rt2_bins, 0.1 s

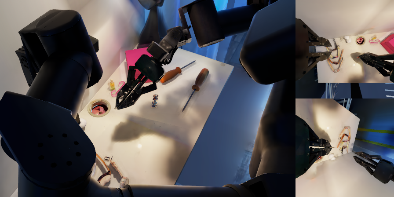R 433 -34 100, 33 75 -58, 92 -13 36, 3. L 485 126 164, 2 1 -100, -99 11 -2, 22. Camera 83 448 818, 31 -57 -76, -88 -47 -1

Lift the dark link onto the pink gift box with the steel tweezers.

0 134 126 128 138 129 118 255 129 117 128 131 126 114 204
